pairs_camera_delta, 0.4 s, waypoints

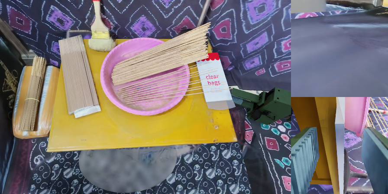R 281 -5 586, -92 -34 18, -2 -42 -91, 33. L -491 -79 227, -8 -46 88, 3 89 46, 86. Camera 782, 2 -41 -91

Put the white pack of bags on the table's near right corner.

R: position x=-4 y=-1 z=+1 rotation rx=-0.3 ry=+0.3 rz=-0.2 grip=-9 | L: position x=+0 y=+0 z=+0
